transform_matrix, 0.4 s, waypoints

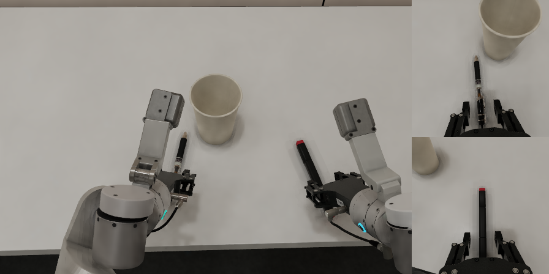R 459 -169 55, 60 24 -76, 37 -93 0, 39. L 460 75 57, 64 -9 -76, -14 -99 0, 38. Camera 61 -15 854, 51 4 -86, 7 -100 -1
right matrix: 0.710 0.368 0.601 0.459 0.283 -0.930 0.236 -0.169 0.645 0.003 -0.764 0.055; gripper: 0.039
left matrix: 0.756 -0.141 0.640 0.460 -0.106 -0.990 -0.093 0.075 0.646 0.002 -0.763 0.057; gripper: 0.038

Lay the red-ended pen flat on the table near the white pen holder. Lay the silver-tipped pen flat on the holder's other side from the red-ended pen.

right matrix: 0.720 0.348 0.601 0.489 0.269 -0.937 0.221 -0.161 0.640 0.002 -0.768 0.014; gripper: 0.038
left matrix: 0.758 -0.116 0.642 0.492 -0.085 -0.993 -0.080 0.071 0.647 0.006 -0.762 0.016
